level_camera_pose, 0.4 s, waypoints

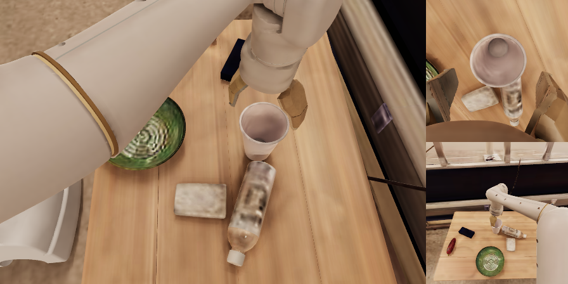R 100 514 330, 0 100 1, 89 0 -45, 137. Camera 685, 0 89 46, 100 0 0
R525628333500600501589500455137

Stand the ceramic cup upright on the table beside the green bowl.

R525641333500600500589500455138
